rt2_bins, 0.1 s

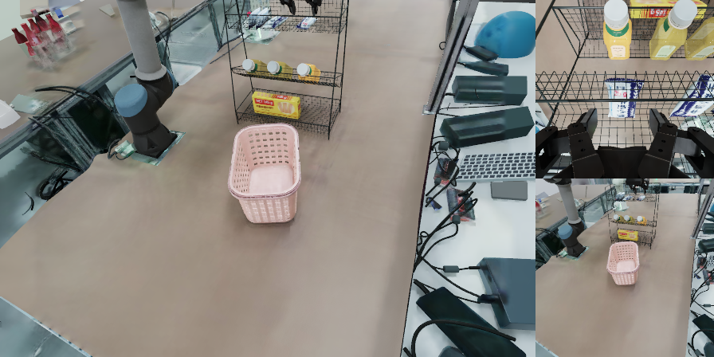R 533 340 412, -3 51 -86, -100 -5 1, 58. Camera 883 -595 763, -35 56 -75, 90 42 -11

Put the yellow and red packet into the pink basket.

0 128 119 137 132 128 130 1
